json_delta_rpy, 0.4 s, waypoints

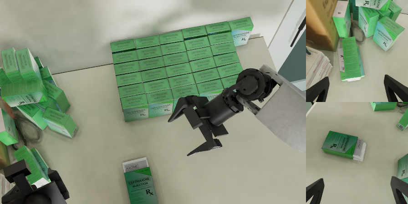R 434 -55 143, -19 75 -64, 96 28 5, 89. L 390 291 158, 73 20 -65, 26 -97 0, 75. Camera 171 68 1002, 39 -8 -92, -19 -98 0

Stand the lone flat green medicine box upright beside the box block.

{"right": {"position": {"x": -4.7, "y": 37.5, "z": -16.9}, "rotation": {"roll": -3.5, "pitch": -0.2, "yaw": 23.0}}, "left": {"position": {"x": 1.1, "y": -2.8, "z": 0.4}, "rotation": {"roll": 0.3, "pitch": -0.5, "yaw": -0.7}}}
